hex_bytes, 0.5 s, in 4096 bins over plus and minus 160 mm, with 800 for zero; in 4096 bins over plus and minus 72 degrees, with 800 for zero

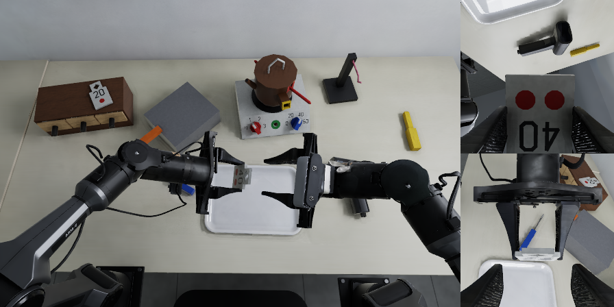R 59 554 200, -82 53 24, 11 -27 96, 55. L -9 619 228, 82 57 7, 11 -28 95, 52. Camera 855, -3 91 41, 100 3 0

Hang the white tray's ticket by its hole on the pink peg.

8087C1A0C8197917E36D0800800800800800800819
